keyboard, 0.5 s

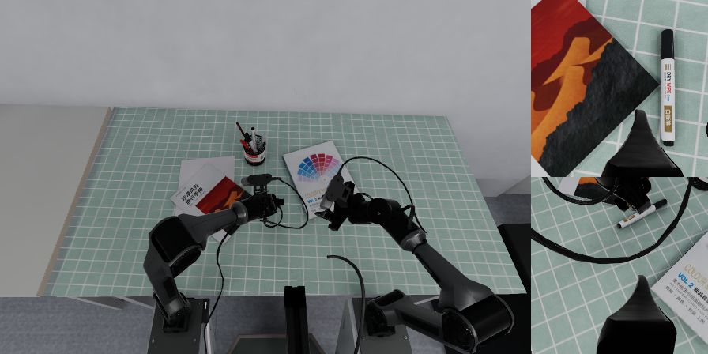R 164 743 352, -54 77 34, 44 -9 90, 50. L -22 868 420, -5 89 45, 99 0 11, 50. Camera 949, 0 86 52, 100 0 0

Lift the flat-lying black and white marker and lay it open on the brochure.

R> a12 f2 w4 q4 x1 L> d4 f16 w1 x1
